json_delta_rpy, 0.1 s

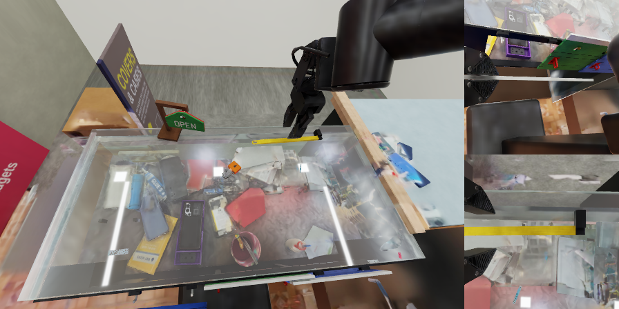R 491 -220 235, 0 -4 -100, -100 -4 1, 45. L -28 261 230, 29 -56 -78, -93 2 -36, 5. Camera 164 26 656, 50 -10 -86, -8 -99 7

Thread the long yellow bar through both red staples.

{"right": {"grip": 0.44}, "left": {"position": {"x": 12.8, "y": -8.4, "z": -3.3}, "rotation": {"roll": 0.0, "pitch": 3.5, "yaw": 0.6}, "grip": 0.00}}
